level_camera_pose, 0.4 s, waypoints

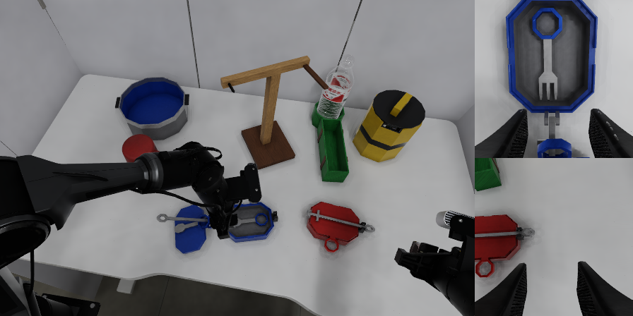R 320 511 134, 20 79 59, 95 0 -32, 36. L -20 633 249, 19 98 0, 12 -2 -99, 45. Camera 716, 0 85 53, 100 0 0
R580628284520579559595500468036 L495658312519598500512498401045

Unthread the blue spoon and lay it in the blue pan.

R580628283519579559595500468036 L478655311530595503513500401046
